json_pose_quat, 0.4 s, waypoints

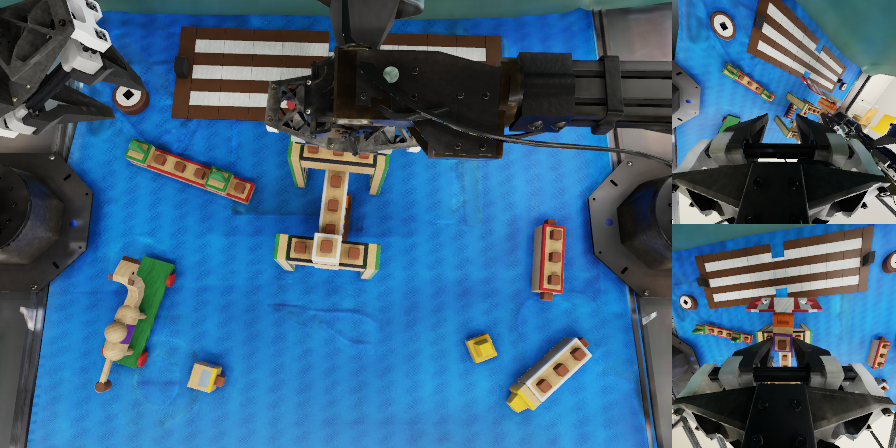R 77 2 187, 29 2 -96, -11 -99 -6, 31. L 86 236 243, 16 -46 -88, 36 -80 48, 43. Camera -138 9 678, 20 0 -98, 1 -100 0
{"right": {"position": [0.077, 0.002, 0.187], "rotation": [0.020, -0.987, 0.061, -0.146], "gripper": 0.031}, "left": {"position": [0.086, 0.236, 0.243], "rotation": [0.247, 0.948, 0.196, 0.032], "gripper": 0.043}}

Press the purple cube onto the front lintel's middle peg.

{"right": {"position": [0.072, 0.004, 0.172], "rotation": [0.005, -0.988, 0.050, -0.147], "gripper": 0.000}, "left": {"position": [0.085, 0.240, 0.231], "rotation": [0.226, 0.954, 0.194, 0.036]}}
